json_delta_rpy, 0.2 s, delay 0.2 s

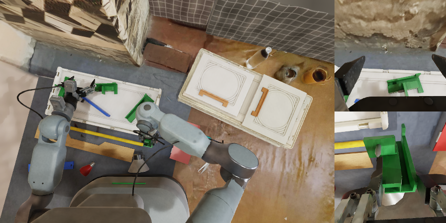R 223 -87 174, -45 9 -89, -24 -97 3, 45. L 548 219 253, 82 -10 -57, -14 -99 -3, 101. Camera 303 -199 1137, 9 2 -100, 0 -100 -2

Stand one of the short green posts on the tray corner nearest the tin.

{"right": {"position": {"x": 5.7, "y": 4.1, "z": -0.7}, "rotation": {"roll": 0.3, "pitch": 0.3, "yaw": 0.3}, "grip": 0.00}}
